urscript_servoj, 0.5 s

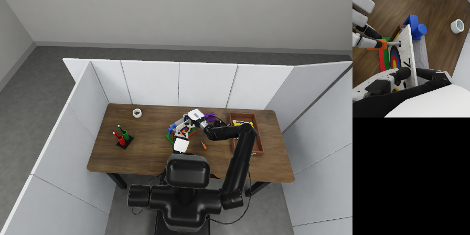R joints -90 -34 119 -5 37 12 -45, 519 -16 173, 11 58 -81, 79 44 43, 4, tips -5 133 176, -4 154 173, -14 122 115, -33 124 111, -52 127 109. L joints 7 -13 -24 -5 132 14 19, 442 6 141, 93 -1 -36, 30 -51 80, 16, tips 9 126 177, 7 160 174, 17 124 115, 36 124 110, 55 128 108. Camera -186 30 1253, 57 1 -82, 1 -100 -1
servoj([-1.5669, -0.6001, 2.0768, -0.0896, 0.6408, 0.2164, -0.7930]) # right
rq_move(246) # right
set_thumb([-0.005, 0.133, 0.176]) # right
set_index([-0.004, 0.154, 0.173]) # right
set_middle([-0.014, 0.122, 0.115]) # right
set_ring([-0.033, 0.124, 0.111]) # right
set_little([-0.052, 0.127, 0.109]) # right
servoj([0.1288, -0.2352, -0.4154, -0.0876, 2.2968, 0.2512, 0.3400]) # left
rq_move(217) # left
set_thumb([0.009, 0.126, 0.177]) # left
set_index([0.007, 0.160, 0.174]) # left
set_middle([0.017, 0.124, 0.115]) # left
set_ring([0.036, 0.124, 0.110]) # left
set_little([0.055, 0.128, 0.108]) # left

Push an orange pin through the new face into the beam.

rq_move(255) # right
set_thumb([-0.005, 0.132, 0.176]) # right
set_index([-0.004, 0.153, 0.173]) # right
servoj([0.0989, -0.2201, -0.3887, -0.0679, 2.2660, 0.2479, 0.3500]) # left
rq_move(255) # left
set_thumb([0.009, 0.125, 0.177]) # left
